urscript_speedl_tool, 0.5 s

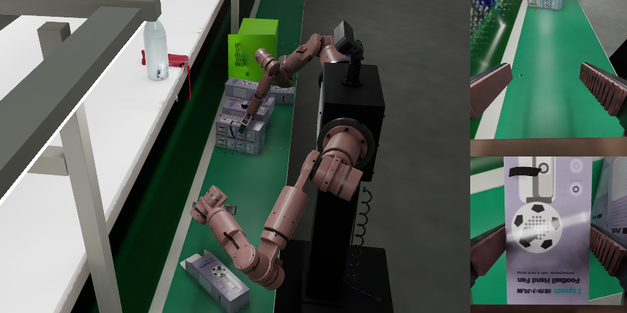R 39 1184 1953, -34 93 14, 38 0 92, 78. L -60 1154 1383, 12 57 81, 99 0 -15, 80. Camera 1291, 0 56 83, 100 0 0

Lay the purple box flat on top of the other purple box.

speedl(in_tool([-0.004, 0.000, 0.008, 0.02, 0.00, 0.00]), a=5) # right
rq_move(0) # right
speedl(in_tool([0.000, 0.000, 0.000, 0.00, 0.00, 0.00]), a=5) # left
rq_move(0) # left
